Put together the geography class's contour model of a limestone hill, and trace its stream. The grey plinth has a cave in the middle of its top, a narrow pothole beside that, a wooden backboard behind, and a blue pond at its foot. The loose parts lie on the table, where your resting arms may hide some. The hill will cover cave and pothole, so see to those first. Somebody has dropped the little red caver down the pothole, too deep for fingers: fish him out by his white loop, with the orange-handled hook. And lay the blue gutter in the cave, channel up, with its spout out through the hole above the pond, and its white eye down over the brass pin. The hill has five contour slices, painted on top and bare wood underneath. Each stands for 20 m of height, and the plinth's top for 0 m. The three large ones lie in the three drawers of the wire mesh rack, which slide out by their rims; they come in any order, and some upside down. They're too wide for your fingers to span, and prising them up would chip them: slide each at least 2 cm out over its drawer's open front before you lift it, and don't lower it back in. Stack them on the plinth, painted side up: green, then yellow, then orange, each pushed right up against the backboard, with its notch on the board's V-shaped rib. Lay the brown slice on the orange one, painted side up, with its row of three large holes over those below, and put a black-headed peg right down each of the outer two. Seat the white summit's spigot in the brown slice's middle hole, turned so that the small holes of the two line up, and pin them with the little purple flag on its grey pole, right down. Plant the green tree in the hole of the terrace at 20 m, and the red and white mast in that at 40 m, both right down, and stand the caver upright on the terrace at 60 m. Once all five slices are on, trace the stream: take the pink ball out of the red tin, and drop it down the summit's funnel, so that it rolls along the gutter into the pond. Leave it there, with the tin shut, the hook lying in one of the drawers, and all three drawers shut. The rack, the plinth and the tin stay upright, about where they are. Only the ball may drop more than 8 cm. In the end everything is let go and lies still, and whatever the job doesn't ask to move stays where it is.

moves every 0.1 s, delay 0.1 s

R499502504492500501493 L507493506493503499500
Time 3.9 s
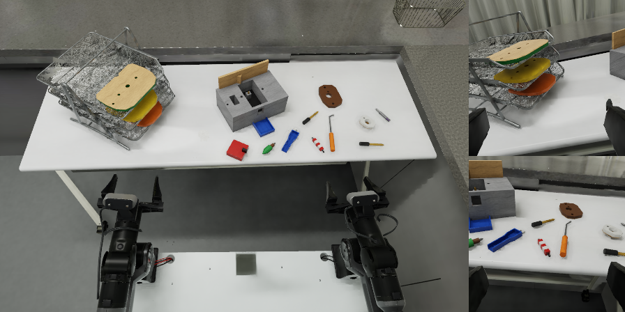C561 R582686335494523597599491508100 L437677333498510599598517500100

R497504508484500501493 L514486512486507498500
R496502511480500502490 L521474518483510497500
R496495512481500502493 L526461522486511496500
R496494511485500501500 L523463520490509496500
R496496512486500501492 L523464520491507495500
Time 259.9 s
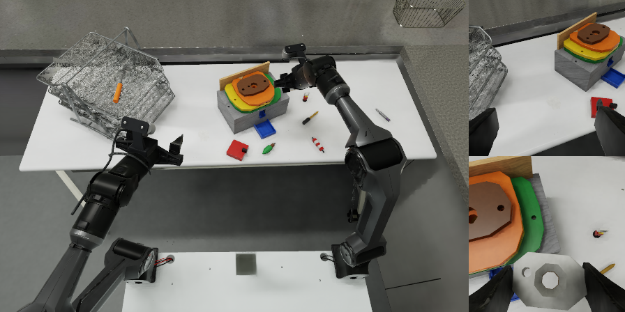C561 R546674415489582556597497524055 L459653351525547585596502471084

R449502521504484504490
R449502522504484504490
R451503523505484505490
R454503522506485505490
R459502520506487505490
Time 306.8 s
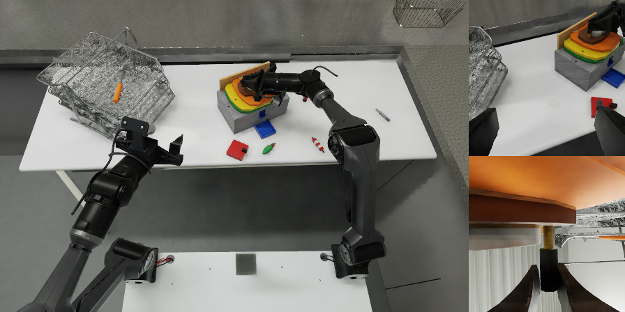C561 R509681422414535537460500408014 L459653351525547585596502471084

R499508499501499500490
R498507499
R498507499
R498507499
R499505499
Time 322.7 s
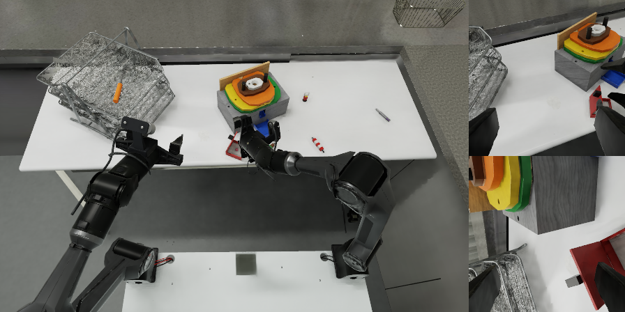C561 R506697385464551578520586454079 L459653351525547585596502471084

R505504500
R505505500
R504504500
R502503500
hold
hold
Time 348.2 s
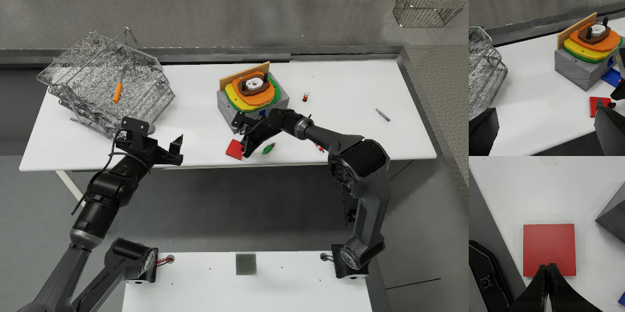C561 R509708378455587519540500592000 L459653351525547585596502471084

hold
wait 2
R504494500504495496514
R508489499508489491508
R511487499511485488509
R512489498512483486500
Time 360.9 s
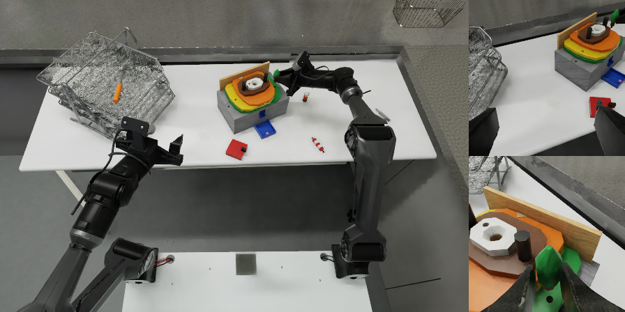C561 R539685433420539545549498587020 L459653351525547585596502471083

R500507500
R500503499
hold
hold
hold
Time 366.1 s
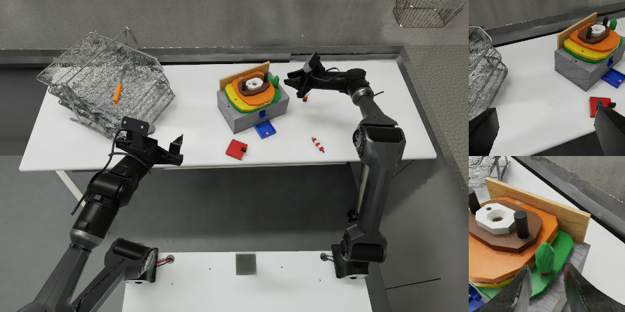C561 R547683429421541545549498587027 L459653351525547585596502471083

R498500497
R498499498
R499498499
R498498499
R498498499
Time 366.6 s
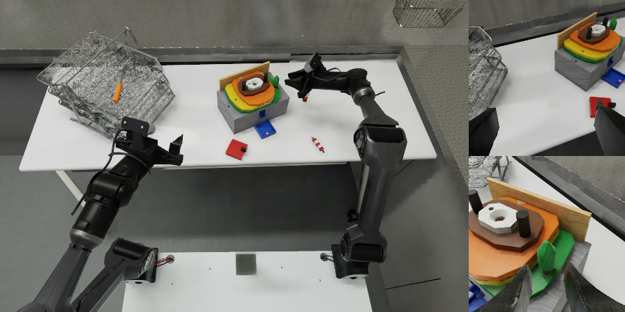C561 R547683429421541545549499587027 L459653351525547585596502471083

hold
hold
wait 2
R507508489496504496500
R515515479492508493500
R517515480493508492500
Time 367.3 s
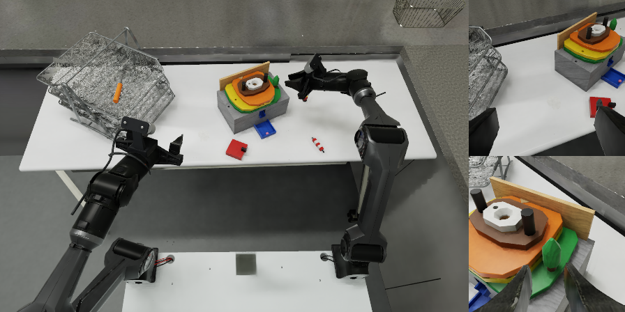C561 R548684426422543544550502587027 L459653351525547585596502471083

R522518480493510491507
R527521477491512490507
R525520481492511491500
R526522480491511490500
R528524477490512489500
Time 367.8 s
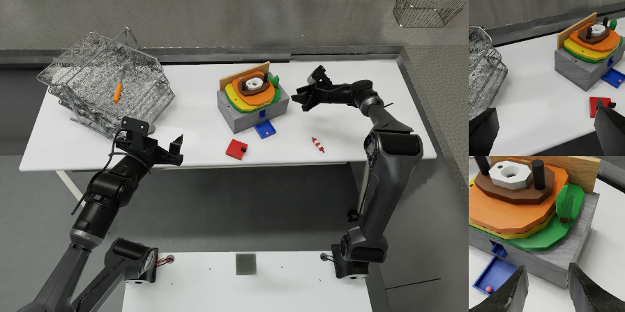C561 R554689415433557547560505580033 L459653351525547585596502471083

R526523479491510490500
R528524479491511489507
R529526476491511488507
R527525480491511489500
R529526479491511488500
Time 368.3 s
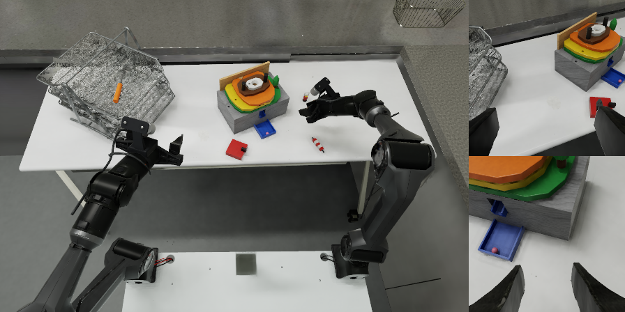C561 R562695404446570547571507570039 L459653351525547585596502471083

R531528476490512487500
R529526479491510488500
R530527479491510488500
R530527480492510488500
R530526481492510488500
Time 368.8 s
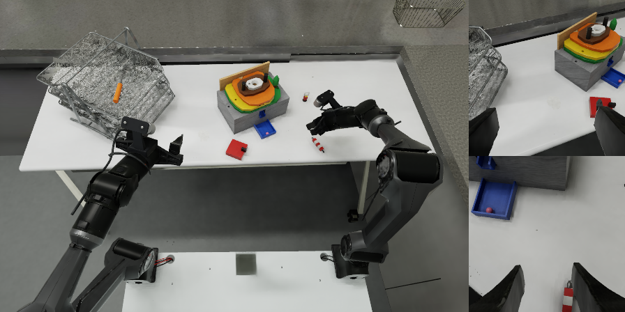C561 R569701392460581543580508560039 L459653351525547585596502471083

R524521489495507490500
R522519492496505490500
R522519493496504490500
R521519493496504490500
R520518495497504491500
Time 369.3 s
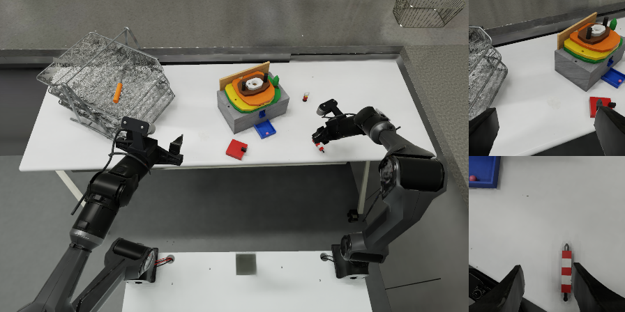C561 R574705385469587539585507552039 L459653351525547585596502471083

R518517497498503492500
R517516498498503492500
R517515498498502492500
R517515498498502492500
R517515499499502492500
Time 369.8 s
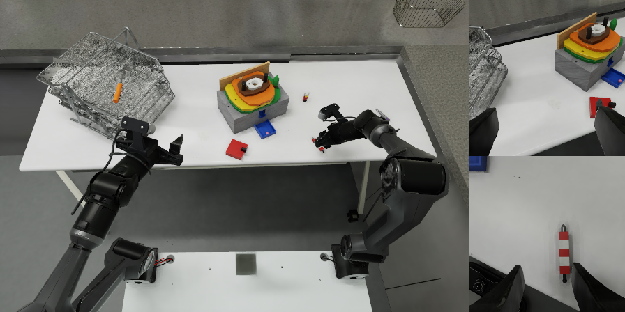C561 R577706382474590536588506548039 L459653351525547585596502471083

R515514501499501492500
R514513504500500493500
R512512505501499493500
R511512505501499494500
R511512505501499494500
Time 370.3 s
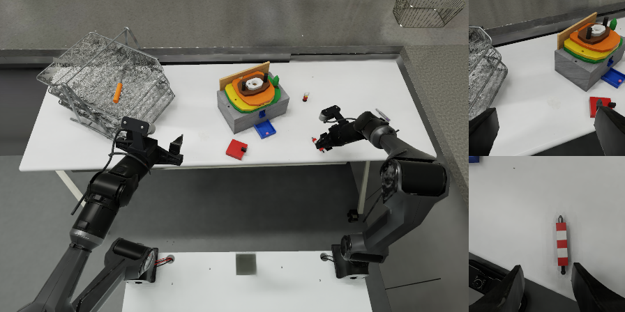C561 R578707380476591535589506546039 L459653351525547585596502471083

R511511506501498494500
R509511505500498495500
R506508503500499496500
R504504502
R502501501
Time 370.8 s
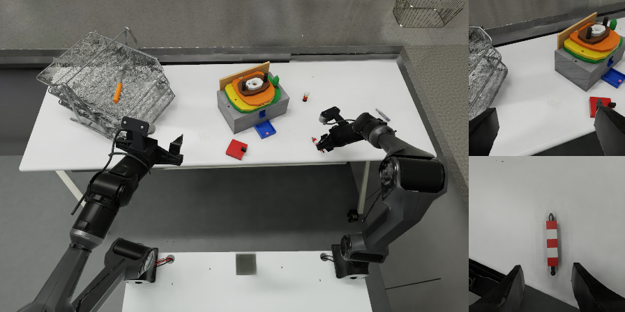C561 R580710382480591536588501547039 L459653351525547585596502471083

hold
hold
hold
R499512502
R499520504499499501500
R498524505
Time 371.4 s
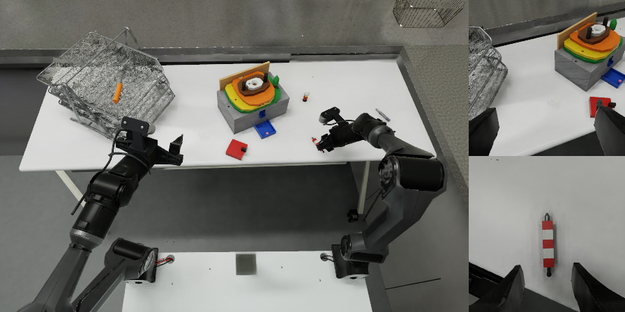C561 R581712382481592536588500547039 L459653351525547585596502471083

R497516504
R498512503
R498511503
R497511502
R497509501
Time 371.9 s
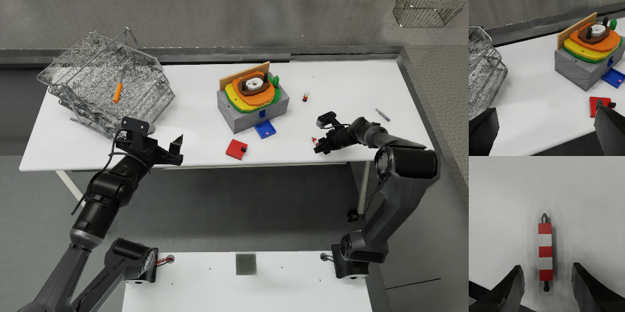C561 R581719384481592535588500547039 L459653351525547585596502471083

R496508501
R496507501
R496507501
R496507500
R496504500
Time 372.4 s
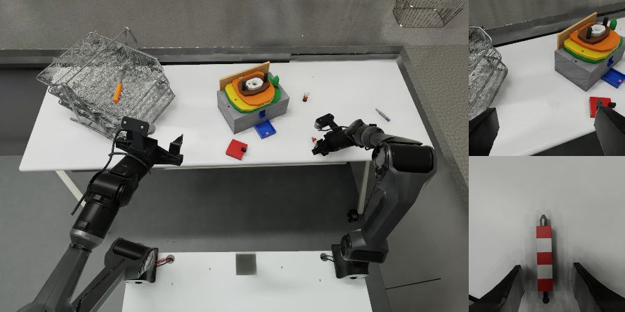C561 R581723385481592535588500547039 L459653351525547585596502471083

R497501499
R497499499
R497499499
R497499499
R497499499
R498499499
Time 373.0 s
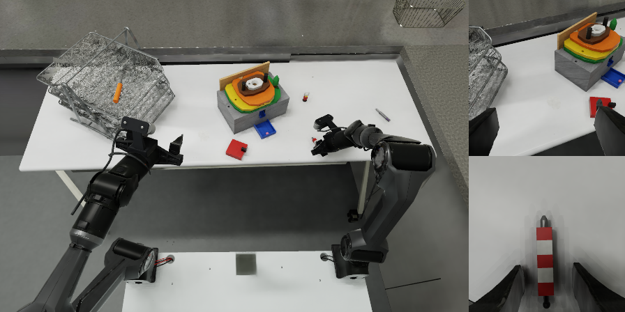C561 R580724385481591535588500547039 L459653351525547585596502471083

R498499499
R498499499500499500466
R499499499500499500466
R499499499500500500481
R500499499500500500495
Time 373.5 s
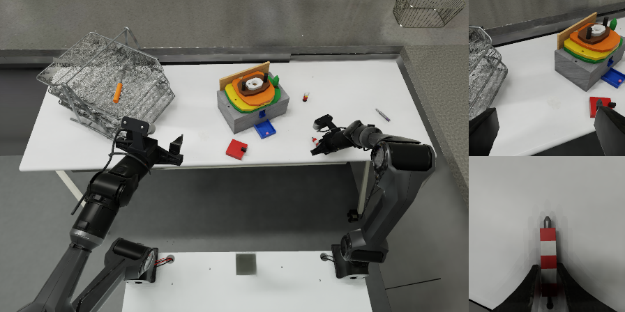C561 R580724385480591535588500548011 L459653351525547585596502471083

R500499499500500500495
R500499499500500500495
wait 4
R500488500 L485500499500494500500
R500475501 L469500499500487500500
R500472501 L465502499500486500500
R497473504503495497490 L461502497499484500500
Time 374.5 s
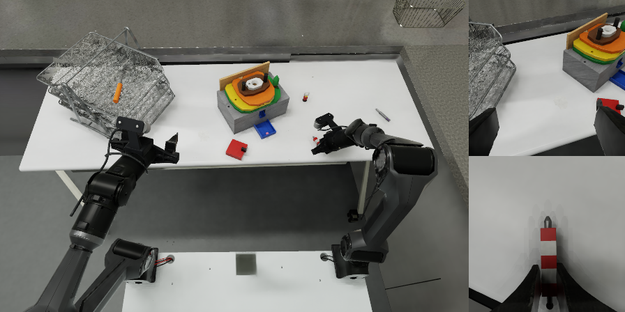C561 R579720384480592535588501548011 L454652351518546587598502478083

R494475507505491495490 L458503496499483501500
R492478508505490495490 L463503496499485500500
R490479509506488493490 L462503496499484500500
R489479510507486492490 L460504496499483500500
R490481510507487492490 L464504496499485500500
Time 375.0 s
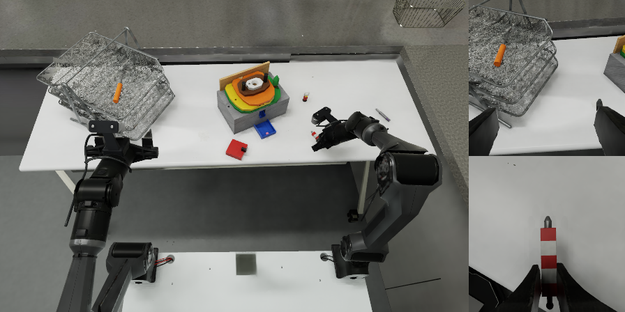C561 R576712384481591536581494558011 L437652351497546589600503502083

R489481511507486492490 L462504496499484500500
R488480512508485491490 L460503496499484500500
R489481512507486492490 L465503497499485499500
R489480512508486491490 L464502497500485499500
R488479512508485491490 L461501498501483499500
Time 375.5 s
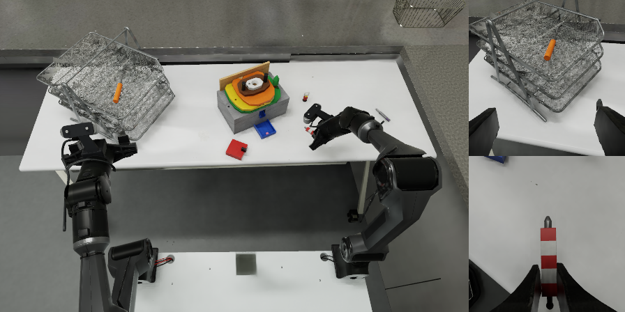C561 R571706386482591538567483572011 L421652348476546586597503525083

R489480512508487492490 L462500499501485500500
R487479513509485490490 L477499500501491499500
R484477515510483489490 L489498501501496500500
R482474516511481487490 L497497502
R481473517511480486490 L498497502
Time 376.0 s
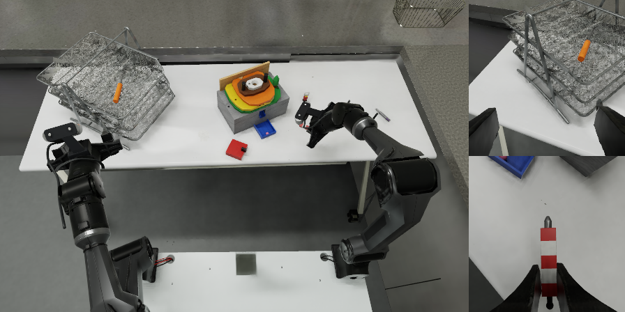C561 R565699388484590541547471583011 L411653347464546581592502539083

R481474517511480486490 L499497502
R481474517512480486490 L499497502
R480475517512480486490 L499498501
R479475517512480485490 L499498501
R479475518512481485490
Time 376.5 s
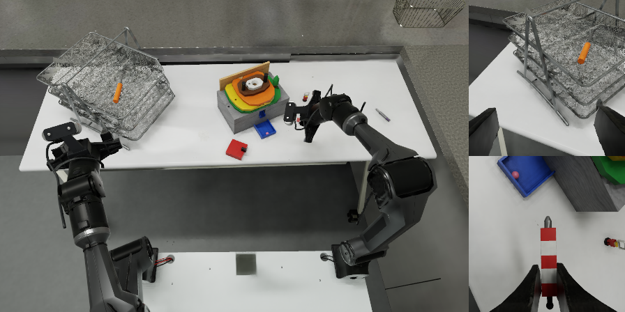C561 R557692391488588546515456588011 L411652348464545582592502540083

R479476518512481485490
R478479519511481484490
R477480519511481484490
R477479519512481483490
R477479519513481483490
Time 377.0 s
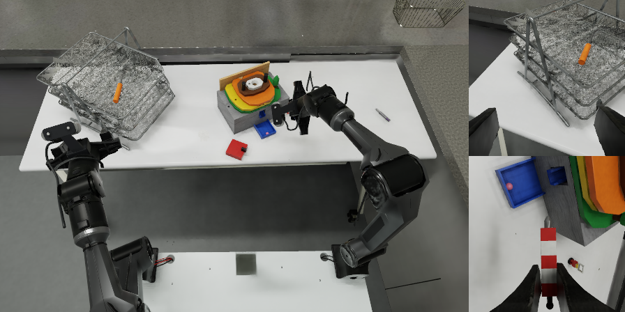C561 R548685395492585552482447583011 L411652348464545582592502540083

R477478519513482483490
R476478520513482483490
R475477520513482482490
R475476520514482482490
R475476519514483481490
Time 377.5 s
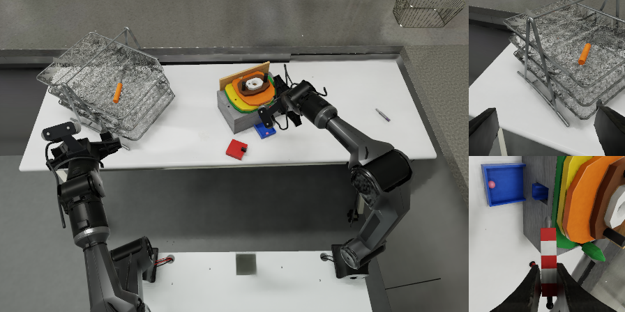C561 R538680399496580560452446569011 L411652348464545582592502540083

R475476519515483481490
R475475519515484480490
R475475520515484480490
R475475520515485480490
R475475520516485479490
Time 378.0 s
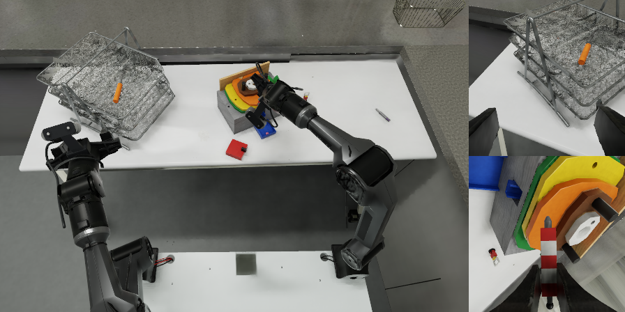C561 R528675404501573569426454550011 L411652348464545582592502540083

R474475519516486478490
R474475519517486478490
R474476518517487477490
R475475519517488477490
R475476519517489477490
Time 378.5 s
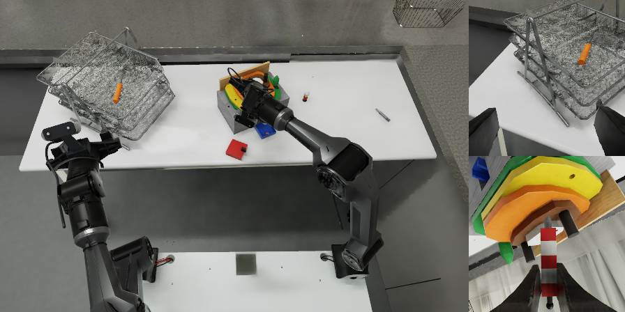C561 R516673408505562578409470529011 L411652348464545582592502540083

R475476518518489476490
R476476517518490476490
R476476517519491475490
R485475513516494482490
R495473509512496489490
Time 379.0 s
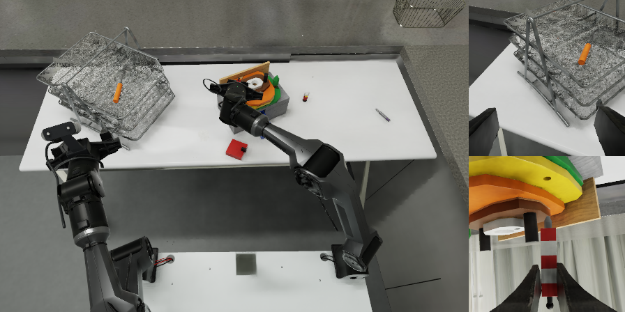C561 R505675413508549587401494513011 L411652348464545582592502540083

R502471507510498494490
R503469507509499496490
R503469506509499496490
R504470506509499496490
R504476505508499496490
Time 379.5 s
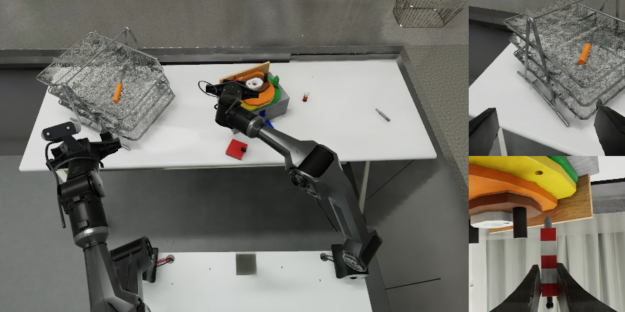C561 R503673415508546589401498510011 L411652348464545582592502540083

R504481503506499498490
R502494502504500499490
R501508501
R501522501
R500527500
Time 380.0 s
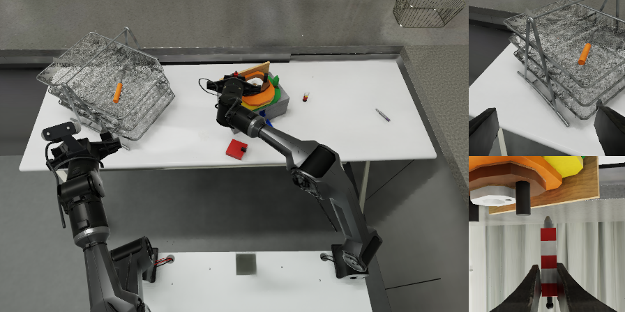C561 R504669416509539591401500510011 L411652348464545582592501540083

R498522501
R498521501
R499521501
R499522500
R499520500
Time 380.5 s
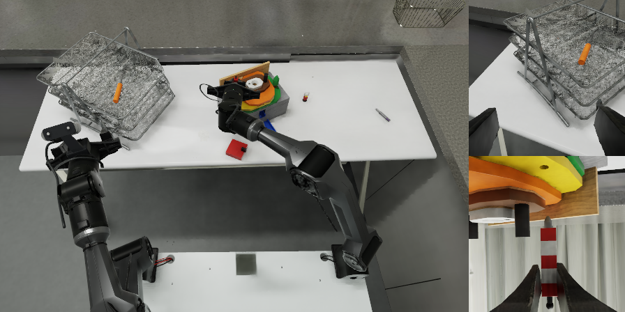C561 R504675416508539592400499509011 L411652348464545582592501540083

R500519500
R500518500
R500519500
R500519500
R501517500
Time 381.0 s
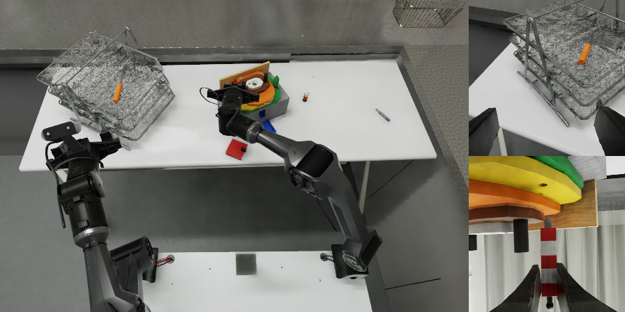C561 R503678416508539592400499509011 L411652348464545582592501540083

R501514500
R501511500
R502511500
R502510499
R502510499
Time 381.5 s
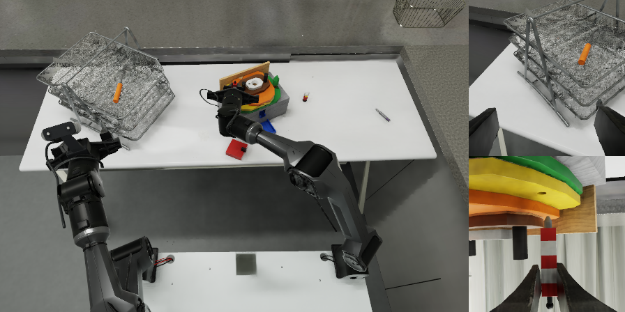C561 R503680416508539592400499509011 L411652348464545582592501540083

R502509500
R501506500
R501503500
hold
hold
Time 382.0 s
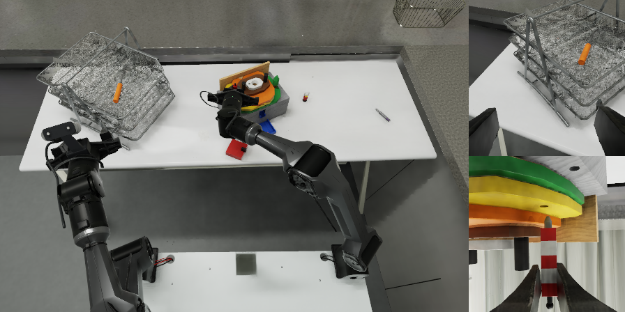C561 R503682416508540591400500509011 L411652348464545582592501540083

hold
R501501500
R501502499
R501503499501500499490
R501503499
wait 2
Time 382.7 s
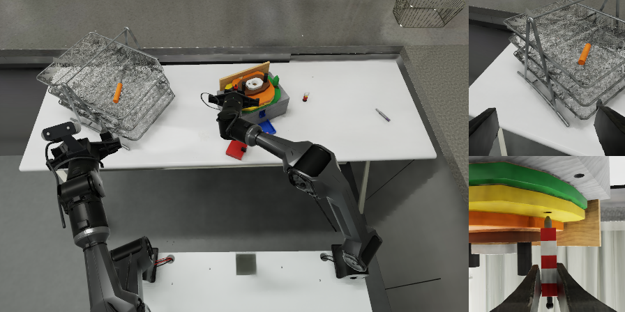C561 R504683416509539592400500510011 L411652348464545582592501540083

hold
R498499499
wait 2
R499502499
R499505499
R499507500
R499509500
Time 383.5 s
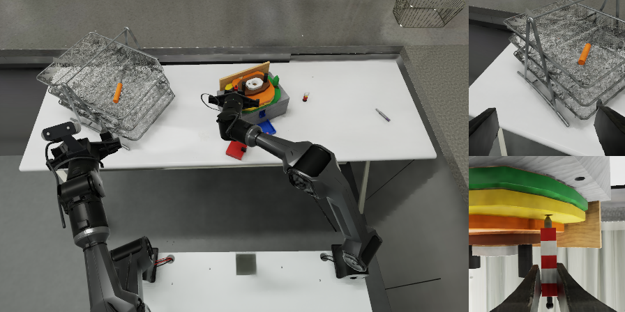C561 R504684416509539592400500510011 L411652348464545582592501540083

R499510500
R499511499
R499509499
R499508499
R499506499
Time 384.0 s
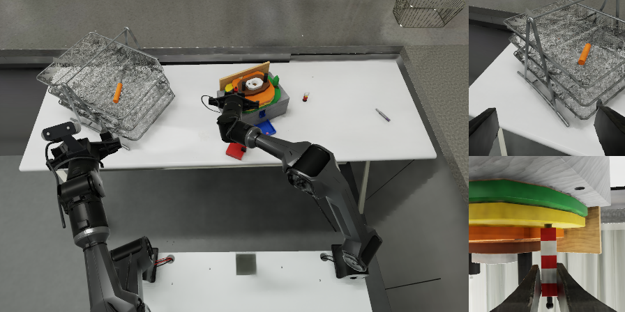C561 R504686416509538592400500510011 L411652348464545582592501540083

R499505499
R499504499
R499503499
R500503499
R500502500
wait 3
R500500500
hold
R500500500500500500514
R500499500500500500507
hold
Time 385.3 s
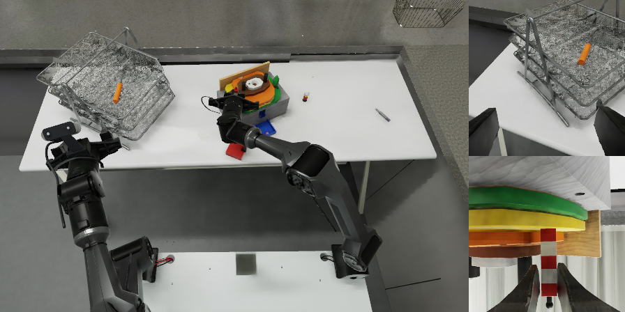C561 R504687415509539592400500509017 L411652348464545582592501540083

R501497500
R501495501
R501495501
R501495501
R500493493
R500490486
R499489481
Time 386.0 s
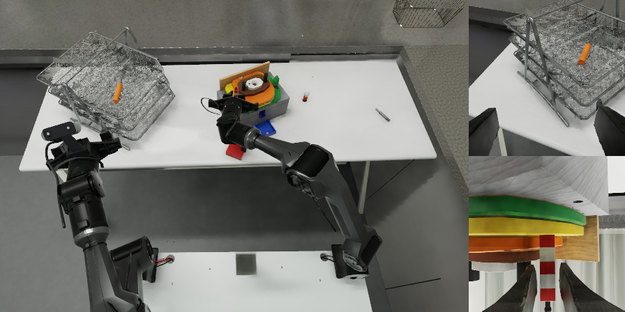C561 R504688414509540591400501509018 L411652348464545582592501540083

R500488482
R500489484
R501491487
R503493490
R503494491
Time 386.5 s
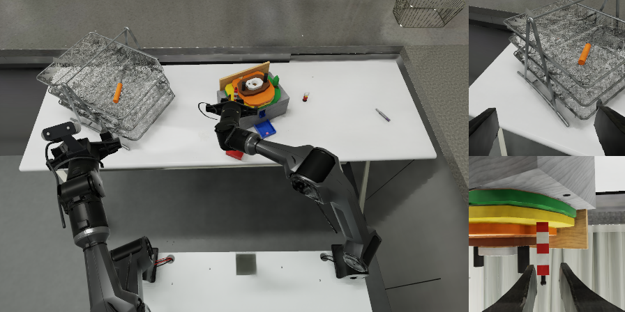C561 R502684408507539592400500508018 L411652348464545582592501540083

R503494491
R502494491
R503495493
R503496495
R504498498
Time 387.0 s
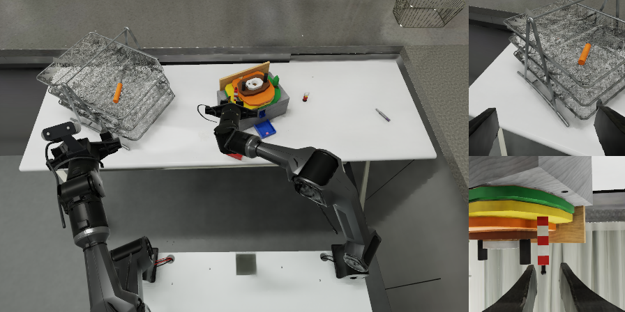C561 R502683404507539592400500507018 L411652348464545582592501540083

R504498499
R503499499
R503499499
R503499499
hold
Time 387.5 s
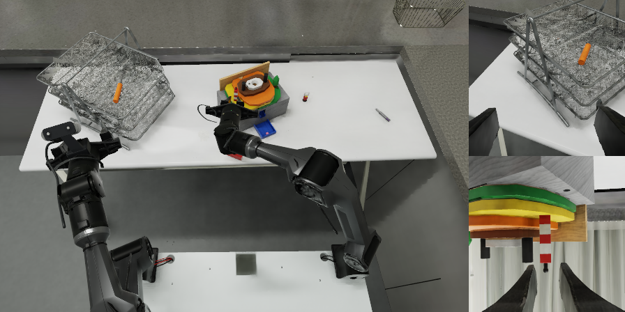C561 R502682404508539592400500509018 L411652348464545582592501540083

hold
hold
hold
R514497502498504503500 L516500501499506500500
R529495504495509507500 L531501502499513500500
R535495505494511508500 L536501501499515501500
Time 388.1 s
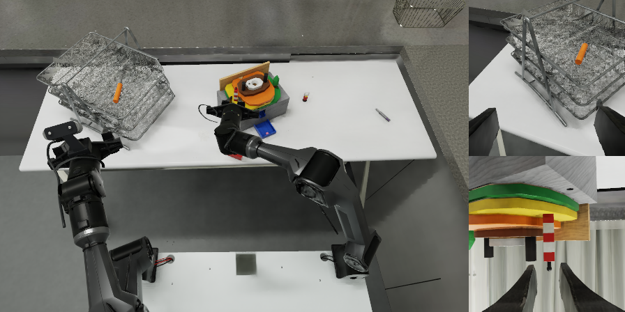C561 R504682404509539591401499511018 L413652349467546583593501537083

R541497506494513510500 L539503500499516501500
R542499505493514510500 L543503499499517500500
R536501505494512509500 L538506498498515500500
R536502504493512510500 L538508498497516500500
R537504504493512511500 L540508498497517501500
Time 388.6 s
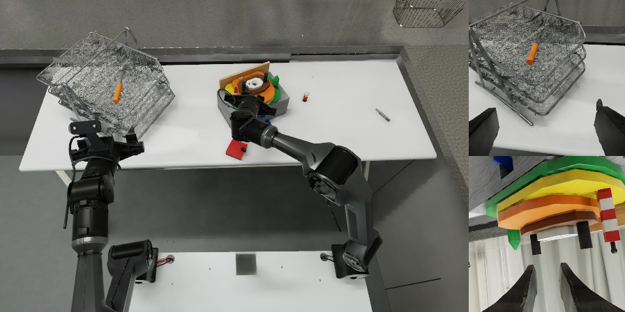C561 R520678406520547586405488529018 L429651351487545588599501514083

R533505504494511510500 L537508497497515501500
R534506505494512510500 L538508497498516501500
R534507505494513511500 L539507498498516501500
R530508504495511510500 L535507498498515501500
R531508504495512511504 L537506499498516501500
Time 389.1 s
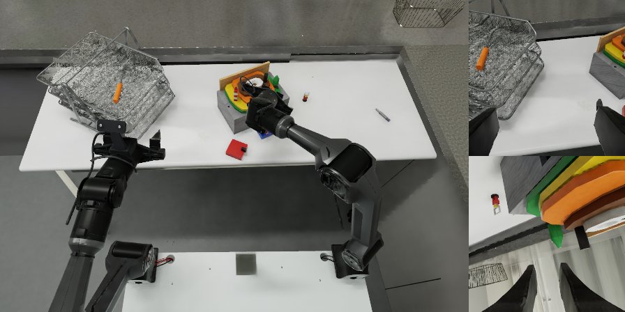C561 R534677407529556578414479547018 L446652351508546589599501490083

R532509505495512512500 L539504500499517501500
R528509505495511511500 L537504500499515502500
R531510505495513512500 L523501500500510501500
R534510506496514514500 L510499500501504500500
R525508506497511512500 L502499501
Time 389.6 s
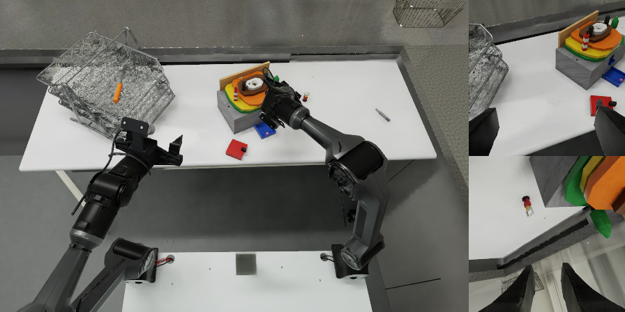C561 R549679408535564568428473563022 L458653351524547585596502471083

R526508507498512513500
R529509507498513514500
R522508507499510512500
R525508508499512513500
R527510509499513515500
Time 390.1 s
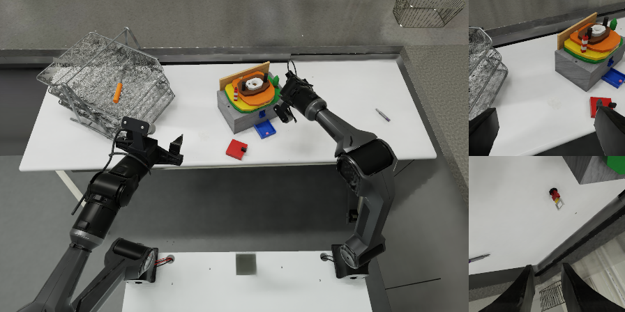C561 R563681408539571558445468577022 L459652351525546585596503471083

R520509509499510513500
R523511509499512513500
R527512510500514515500
R520513509500510513500
R523515510500512514505
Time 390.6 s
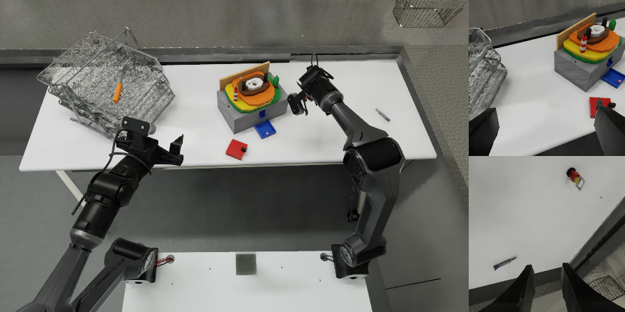C561 R576681409540578548466464587022 L459652351525546585596503471083

R526517511500513515505
R519515511501510513500
R522516512502512514500
R525516513502514515500
R519514512502511513500
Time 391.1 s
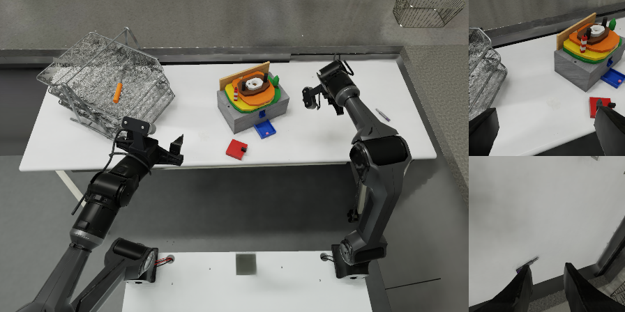C561 R588684410538583540487462592026 L459652351525546585596503471083

R522515512503512514500
R525516513504514516500
R519514513504511514500
R523515514504512515500
R526516515505514516500
